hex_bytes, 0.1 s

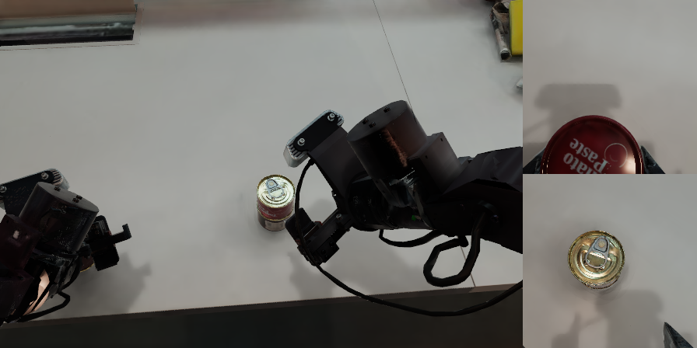R 69 487 290, -45 78 44, 70 0 71, 87. L -245 544 255, -15 80 57, 94 -6 34, 52. Camera 609, 0 83 56, 100 0 0

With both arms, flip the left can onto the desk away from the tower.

7F68007F27EE7E88000007E37ED80081082482B8B3
